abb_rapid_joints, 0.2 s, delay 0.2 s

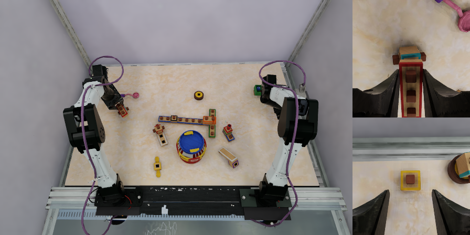R joints -6 118 80 -39 60 77, 389 -479 55, 0 -87 -50, -100 0 -1, 62. L joints 9 114 89 -44 3 -27, 431 352 68, 35 0 -94, 55 -81 21, 31. Camera -157 25 959, 50 4 -87, 1 -100 -4
T_ROB_R: MoveAbsJ [-6.2,117.6,79.5,-39.2,59.7,77.3], vmax, fine, tool0;
T_ROB_R: g_MoveTo 61.8;
T_ROB_L: MoveAbsJ [9.1,113.9,89.5,-44.4,3.0,-27.0], vmax, fine, tool0;
T_ROB_L: g_MoveTo 30.9;

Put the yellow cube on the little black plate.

T_ROB_R: MoveAbsJ [-6.2,117.9,79.4,-39.1,59.3,77.1], vmax, fine, tool0;
T_ROB_R: g_MoveTo 62.6;
T_ROB_L: g_MoveTo 17.2;
